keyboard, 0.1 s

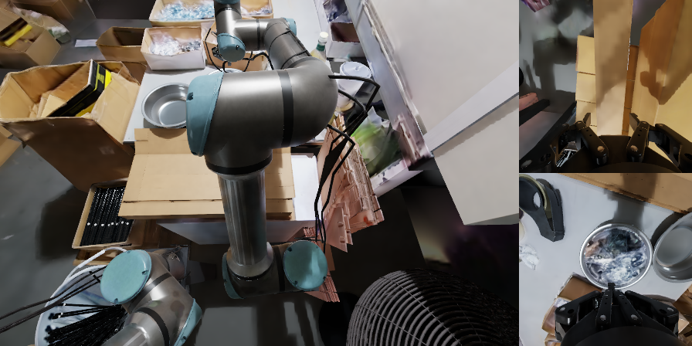R -111 565 780, -10 93 36, -96 0 -27, 0. L -662 727 -544, -4 97 26, -99 0 -17, 80. Camera 754, 2 90 43, 100 -3 0

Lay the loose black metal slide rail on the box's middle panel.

L> s1 x1
